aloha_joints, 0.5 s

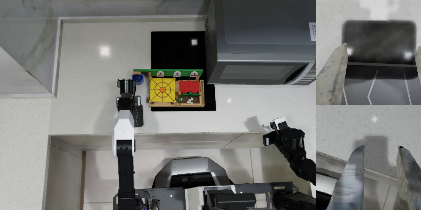R joints 16 85 -27 -18 -3 -2, 307 -242 155, 76 18 -62, 27 -96 6, 31. L joints 0 139 -91 22 -2 -4, 476 342 21, 37 2 -93, 4 -100 0, 59. Camera 59 219 1336, 28 -1 -96, -3 -100 0
[-0.006, 2.417, -1.581, 0.385, -0.034, -0.063, 0.58, 0.278, 1.478, -0.477, -0.307, -0.044, -0.037, 0.31]

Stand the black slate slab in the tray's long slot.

[-0.006, 2.418, -1.581, 0.384, -0.034, -0.063, 0.59, 0.170, 1.418, -0.505, -0.209, 0.016, -0.025, 0.32]
